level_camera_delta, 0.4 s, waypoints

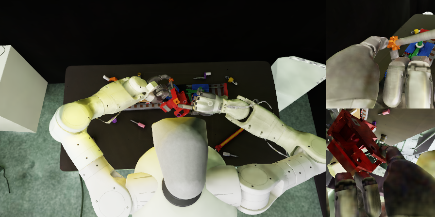R 82 1033 353, -70 70 16, 64 71 -28, 38, tips -34 -73 201, -31 -119 201, -15 -76 99, 4 -80 92, 22 -87 79. L 17 1077 513, 78 -2 62, 32 87 -38, 11, tips -30 94 190, -30 113 190, -12 79 97, 5 80 91, 24 86 80. Camera 1301, -1 95 32, 100 1 0

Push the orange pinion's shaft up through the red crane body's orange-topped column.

R500500500500500500487t500500500i500500500m500500500r500500500 L500497495500500500489t500500500i500500500m500500500
